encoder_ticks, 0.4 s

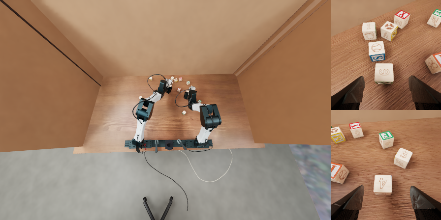R joints 8 115 53 29 10 9, 498 -217 57, 83 -8 -55, -10 -100 -1, 64. L joints -24 137 95 7 10 6, 574 -15 55, 68 -46 -57, -55 -83 2, 60. Camera 27 36 906, 32 -1 -95, -1 -100 1
2142,3361,2651,2373,2160,2145,64,1778,3612,3133,2124,2157,2120,60

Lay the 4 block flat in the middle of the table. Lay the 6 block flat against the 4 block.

2151,3411,2676,2397,2169,2152,64,1786,3657,3174,2126,2170,2129,60
